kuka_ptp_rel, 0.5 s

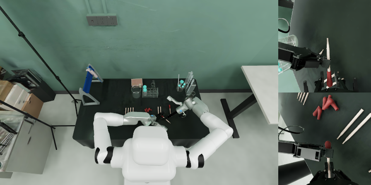R joints 73 55 -100 -78 74 48 52, 375 -167 62, -21 66 -72, 56 -52 -64, 5. L joints -65 18 105 -96 13 30 -19, 396 -134 60, 43 -61 -67, -53 43 -73, 27. Camera -120 35 1283, 53 3 -85, 4 -100 -1

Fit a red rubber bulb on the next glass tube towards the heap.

R: PTP_REL {A1 -3.87, A2 9.08, A3 4.75, A4 -11.66, A5 11.17, A6 -2.90, A7 -20.60}
R: GRIP(0.0)
L: PTP_REL {A1 -7.56, A2 5.05, A3 -0.84, A4 -6.66, A5 -4.01, A6 -3.01, A7 -10.83}
L: GRIP(28.1)
